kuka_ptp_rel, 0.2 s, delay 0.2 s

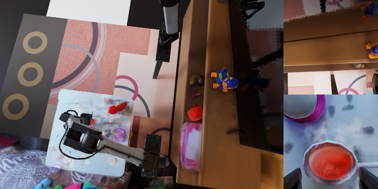R joints 166 166 106 -31 0 -14, -432 -202 48, 2 -1 -100, 0 100 -1, 67. L joints 12 77 97 -84 7 11, 274 347 592, 46 -3 -89, -1 -100 3, 98. Camera -74 -136 1091, -2 16 -99, 99 13 0

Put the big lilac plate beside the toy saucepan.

R: PTP_REL {A1 0.12, A2 -4.02, A3 -5.65, A4 1.75, A5 0.09, A6 0.71}
R: GRIP(67.3)
